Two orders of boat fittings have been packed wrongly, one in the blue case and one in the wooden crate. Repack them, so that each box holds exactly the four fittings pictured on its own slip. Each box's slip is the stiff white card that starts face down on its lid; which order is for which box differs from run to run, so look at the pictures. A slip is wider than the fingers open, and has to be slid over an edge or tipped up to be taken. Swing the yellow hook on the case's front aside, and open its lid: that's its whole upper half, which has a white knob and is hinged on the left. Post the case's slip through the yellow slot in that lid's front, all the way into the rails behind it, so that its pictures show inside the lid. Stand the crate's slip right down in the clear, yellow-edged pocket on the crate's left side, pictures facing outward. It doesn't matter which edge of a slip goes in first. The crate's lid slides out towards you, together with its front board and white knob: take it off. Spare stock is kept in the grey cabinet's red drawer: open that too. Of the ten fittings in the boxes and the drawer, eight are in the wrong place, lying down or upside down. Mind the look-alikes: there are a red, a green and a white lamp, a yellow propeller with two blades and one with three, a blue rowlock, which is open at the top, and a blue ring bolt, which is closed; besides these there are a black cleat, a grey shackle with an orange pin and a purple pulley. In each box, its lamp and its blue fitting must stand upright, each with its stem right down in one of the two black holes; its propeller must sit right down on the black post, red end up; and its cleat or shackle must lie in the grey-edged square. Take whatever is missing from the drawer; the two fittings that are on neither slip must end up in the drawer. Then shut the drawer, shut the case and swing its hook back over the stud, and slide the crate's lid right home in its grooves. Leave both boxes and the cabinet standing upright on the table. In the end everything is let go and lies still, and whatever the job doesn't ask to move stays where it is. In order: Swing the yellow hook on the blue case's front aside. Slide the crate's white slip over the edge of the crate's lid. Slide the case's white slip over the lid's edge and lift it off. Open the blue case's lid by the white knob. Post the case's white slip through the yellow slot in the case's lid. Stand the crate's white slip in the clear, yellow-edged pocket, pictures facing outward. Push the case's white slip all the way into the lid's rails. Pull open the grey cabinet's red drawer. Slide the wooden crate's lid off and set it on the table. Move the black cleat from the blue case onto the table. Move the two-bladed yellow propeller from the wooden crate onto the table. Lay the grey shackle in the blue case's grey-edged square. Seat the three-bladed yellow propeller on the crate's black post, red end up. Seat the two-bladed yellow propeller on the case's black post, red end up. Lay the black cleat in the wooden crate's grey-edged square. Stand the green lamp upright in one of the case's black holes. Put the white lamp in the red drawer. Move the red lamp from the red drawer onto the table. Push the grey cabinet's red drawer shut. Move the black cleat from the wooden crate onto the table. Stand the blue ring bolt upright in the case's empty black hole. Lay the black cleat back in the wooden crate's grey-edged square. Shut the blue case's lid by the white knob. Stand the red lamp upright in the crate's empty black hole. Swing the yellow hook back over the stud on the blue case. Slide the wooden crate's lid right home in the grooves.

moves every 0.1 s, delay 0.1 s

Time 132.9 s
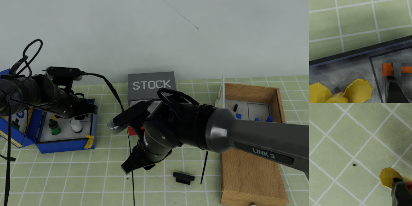C548 R491638322483594529578495562019 L447638365510587549599498484030

R495519503500497501500
R499513502
R501510501
R501508502
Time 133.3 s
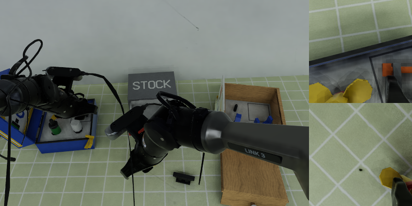C548 R489641323480594528575496566019 L447638365510587549599498484030

R501508502
R501508502
R501507501
R501504501
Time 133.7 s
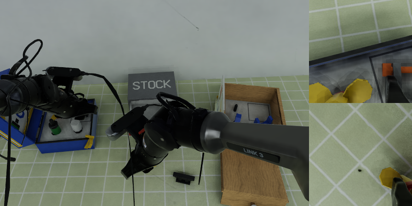C548 R489642323480594527575496566019 L447638365510587549599498484030

R500502500
hold
hold
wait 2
R500500500500500500514 L500500500500500500514
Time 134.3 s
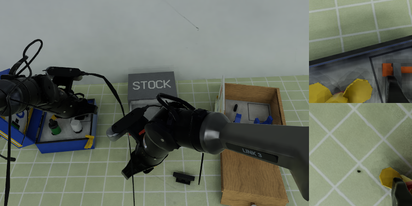C548 R489643323480594527575496566019 L447638365510587549599498484030

R500500499500500500509 L500499500500500500511
L500499500500500500505
hold
R504487496 L499489493
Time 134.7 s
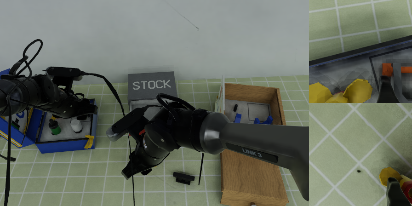C548 R489644323481594527575496566029 L447638365510587549599498484041

R507475493 L498478487
R528468495499503500500 L499474489501511508500
R548464499498507499500 L500475493501521515500
R568469505498511499500 L500483500500531523500
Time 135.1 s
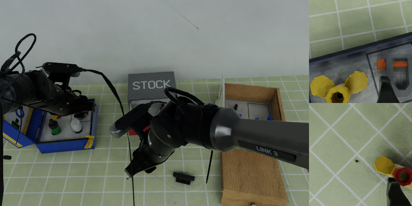C548 R494638322481594527576497565029 L447632363510586549598501479041

R579473509498514499500 L500486505500535527500
R584475509500515500500 L500487507499537529500
R584475508501516501500 L498491506498537530500
R583474508504517503500 L495494503495537530504
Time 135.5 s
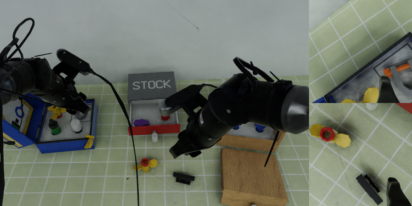C548 R519629325486595528585497552029 L447627365504588548580526446041

R581473508507517503500 L492495502494536530500
R578473508509518503500 L489495500492535531500
R575474507510518503500 L487495498491535531500
R561478505510515502500 L486497496489534531500
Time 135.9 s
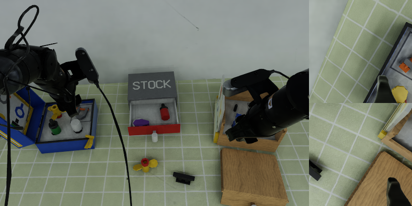C548 R546621328490593537594497533029 L444626365494590543541542419044

R548482504509511502500 L485498494487534531500
R527488502506506501500 L485499492485533531500
R511492501504502500500 L485499490484532531500
R503495501 L485500489482532531505
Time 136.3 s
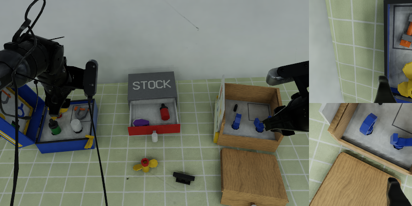C548 R561617330494589545598497520029 L439626363479591536494536407044

R501496500 L486500488481531531505
R500496500 L487500489482527527500
R500496500 L489499489484523524500
R500496501 L492498493489514516500
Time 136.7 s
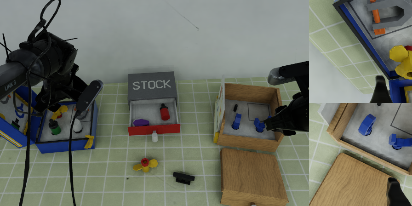C548 R561616330494589545598497520029 L435626360464588530455511411048

R500498500 L495498496494507509500
L497498497497503505500
L498498497498501503500
L498498497499501503500
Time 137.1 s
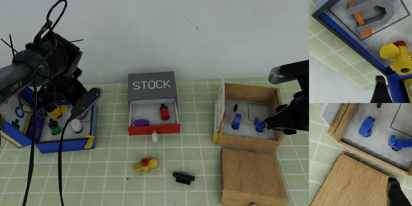C548 R561616330493588546598497520029 L434626359459587528447502415048

L498498497499500503500
L498499498
L499499498
hold
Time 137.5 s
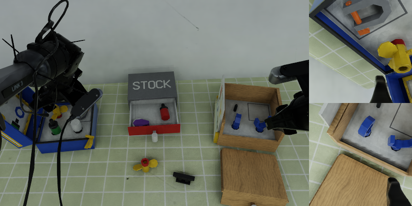C548 R561616330494588546598497520029 L433626359458586528446501416048

hold
hold
hold
L499503500500501500495
L498506500501501501495
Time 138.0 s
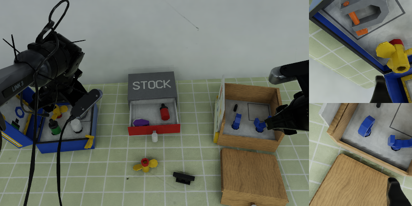C548 R561616330494589546598496520029 L433626359457586527446500416048

L495512502501501501492
L493517505501501500492
L492519508501501500492
L491521509501500499492
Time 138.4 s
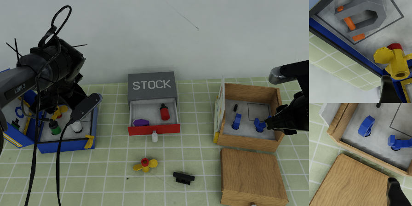C548 R561616330494589546598496520029 L432629359456585527445498416036

L492515506501499499493
L494509504
L497504502
L497503502
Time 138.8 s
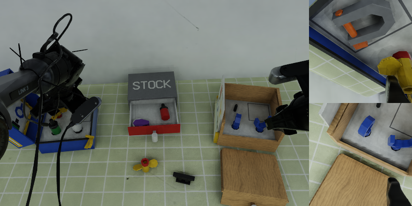C548 R561616330494588546598496520029 L431633360456586527445498416029

L497503502
L497503502
L498503501500500500495
L499502500500500500495
